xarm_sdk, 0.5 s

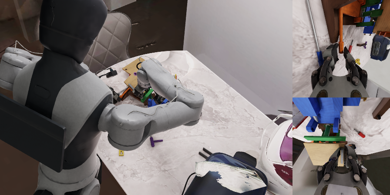R 464 -7 110, 20 33 -92, -98 15 -16, 11. L 437 108 34, 26 -72 -64, -20 -69 70, 14. Camera -613 -669 1398, 60 35 -72, 50 -87 0
right.set_servo_cartesian([463.6, -6.8, 109.7, -170.2, 20.4, -95.2])
right.set_gripper_position(78)
left.set_servo_cartesian([437.2, 107.7, 34.1, 132.6, -18.9, 3.1])
left.set_gripper_position(100)

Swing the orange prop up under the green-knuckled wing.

right.set_servo_cartesian([461.6, -6.7, 109.5, -170.3, 20.4, -95.3])
right.set_gripper_position(0)
left.set_servo_cartesian([437.2, 107.7, 34.2, 132.6, -19.0, 3.1])
left.set_gripper_position(80)
